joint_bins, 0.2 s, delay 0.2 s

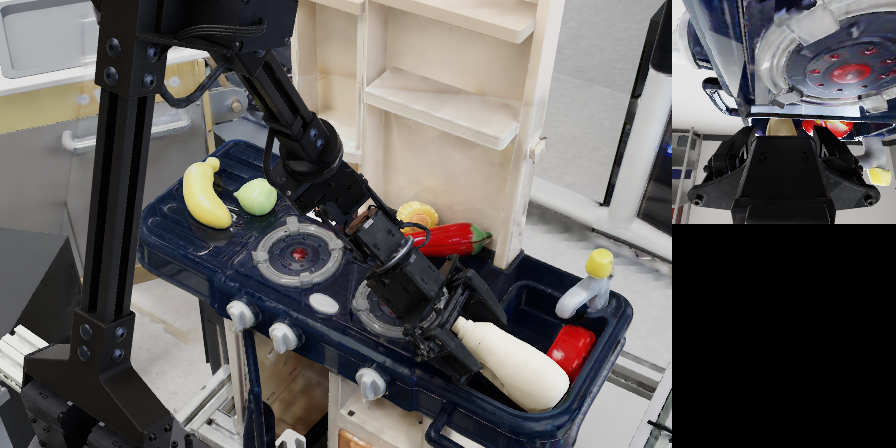R joints 2 21 39 -72 52 -39, 277 -113 25, 11 -76 -64, 99 16 -1, 50. Camera -167 -299 550, 61 45 -65, 59 -81 0

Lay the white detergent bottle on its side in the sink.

137 113 127 144 139 113 254
